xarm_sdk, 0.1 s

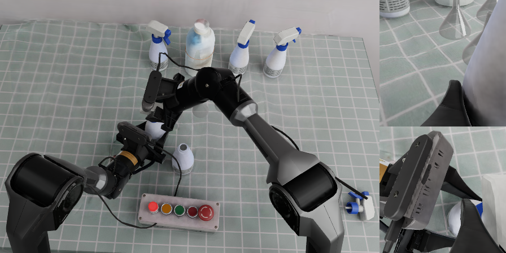R 386 76 165, 12 63 -76, 98 -18 1, 44. L 387 81 43, 83 -44 -34, -47 -88 0, 56. Camera -2 3 861, 44 -2 -90, 2 -100 3
right.set_servo_cartesian([386.5, 76.4, 164.7, 179.5, -40.1, 80.2])
right.set_gripper_position(378)
left.set_servo_cartesian([387.0, 81.4, 42.7, -179.7, -69.8, -28.2])
left.set_gripper_position(476)

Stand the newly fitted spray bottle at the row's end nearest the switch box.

right.set_servo_cartesian([385.8, 75.5, 166.4, 179.4, -40.1, 80.3])
right.set_gripper_position(383)
left.set_servo_cartesian([387.1, 81.7, 42.7, -179.8, -69.8, -28.2])
left.set_gripper_position(395)
